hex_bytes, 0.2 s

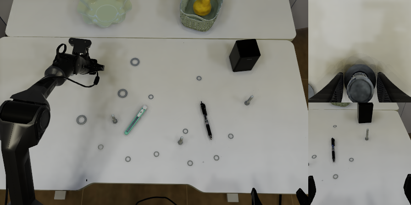R 291 694 61, 2 50 87, 100 -1 -1, 100. L -243 912 541, 6 88 47, 99 0 -13, 36. Camera 942, 0 92 40, 100 0 0

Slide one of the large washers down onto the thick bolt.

80080080080080080000085E8027558008008006C5
